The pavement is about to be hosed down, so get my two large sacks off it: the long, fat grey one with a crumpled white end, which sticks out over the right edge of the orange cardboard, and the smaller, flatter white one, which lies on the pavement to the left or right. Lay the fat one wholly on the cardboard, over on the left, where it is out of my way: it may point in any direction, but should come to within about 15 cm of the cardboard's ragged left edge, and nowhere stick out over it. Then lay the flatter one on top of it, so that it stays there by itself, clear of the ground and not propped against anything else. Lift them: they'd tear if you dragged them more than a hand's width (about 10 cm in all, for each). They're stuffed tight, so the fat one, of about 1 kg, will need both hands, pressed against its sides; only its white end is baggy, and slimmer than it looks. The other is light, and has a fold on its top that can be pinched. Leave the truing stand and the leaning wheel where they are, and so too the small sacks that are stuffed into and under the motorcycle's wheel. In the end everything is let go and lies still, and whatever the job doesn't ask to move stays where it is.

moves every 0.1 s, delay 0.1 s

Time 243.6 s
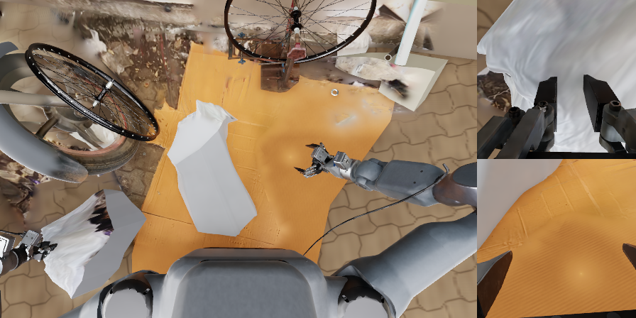C577 R552775316439570537550498587101e622639261 L314778231508598520595498469022e368651172

L507490499
L514479498500500498490
L524468498500500497490
L528462500500500497490
L536459503501501496490e522495468
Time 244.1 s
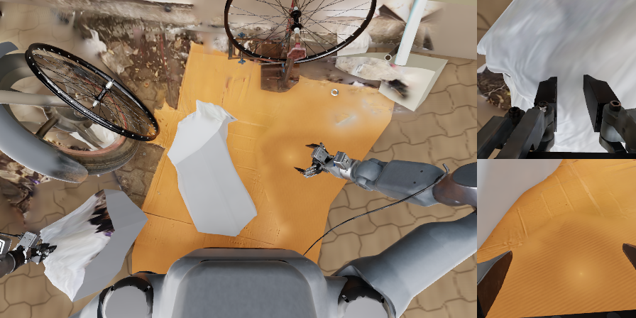C577 R552775316439570537550498587101e622639261 L320769229510598520595496470022e371647166

L540459507501502496490e524500468
L544462517502504496490
L546464523502507497490
L540473521502509497490e509503489
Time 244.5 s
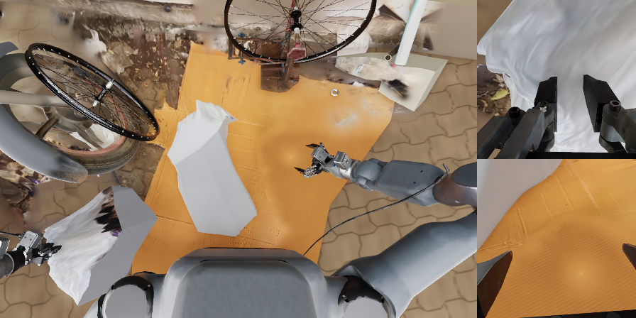C577 R552775316439570537550498587101e622639261 L336754232516597520594491467022e379645156

L534480519502509498490e506508493
L530483522502509498490
L520488514501506499490
L519491513501506499490
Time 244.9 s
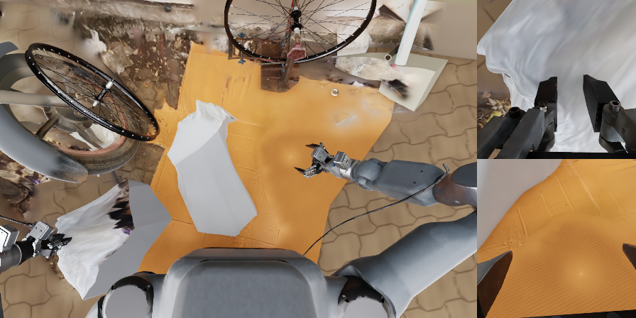C577 R552775316439570537550498587101e622639261 L349746239521596520589489457022e381645154

L524490516501508499490
L530487521502510498490
L520491514501507499490e497504503
L520492514501506499490e497505503
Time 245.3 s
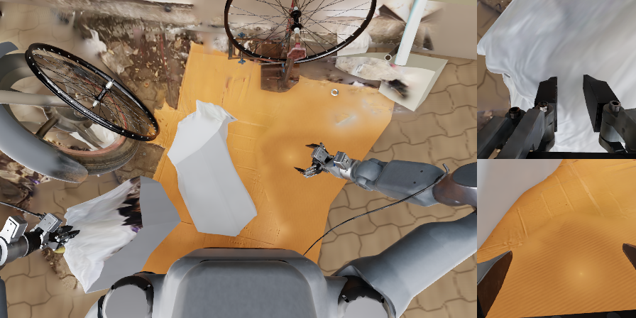C577 R552775316439570537550498587101e622639261 L357742245525595519584489448022e380645155

L525491520502508499490
L532489524502510498490
L521493515501506499490
L520494516501506499490
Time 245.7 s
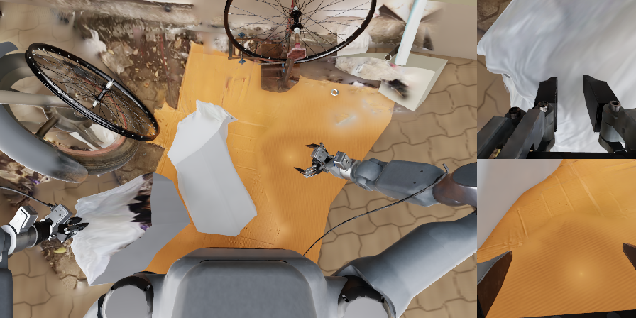C577 R552775316439570537550498587101e622639261 L366739252528594518579488439022e378646157

L524493520502508499490
L531491525503510499490
L520494515501506499490
L520494516501507499490
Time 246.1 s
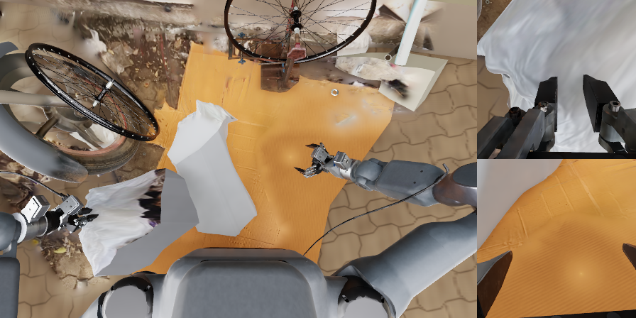C577 R552775316439570537550498587101e622639261 L375736259531594517572489432022e375647161

L524494520502508500490
L530492525502510499490
L520495516501507499490
L519496516502507500490
